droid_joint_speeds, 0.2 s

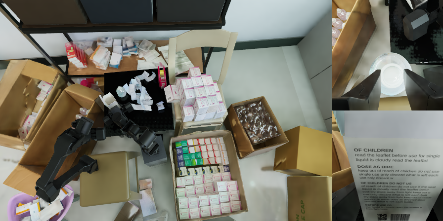R joints 36 86 13 51 16 6, 308 -22 467, 88 29 -37, 32 -95 1, 58. L joints -45 52 66 -83 -14 -31, 144 97 617, 40 -7 -91, -20 -98 -1, 19. Camera -170 -222 1656, 30 -8 -95, -27 -96 0

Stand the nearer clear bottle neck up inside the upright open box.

[-0.02, 0.15, 0.00, 0.14, -0.02, -0.01, 0.37, 0.00, 0.00, 0.00, 0.00, 0.00, 0.00, 0.85]
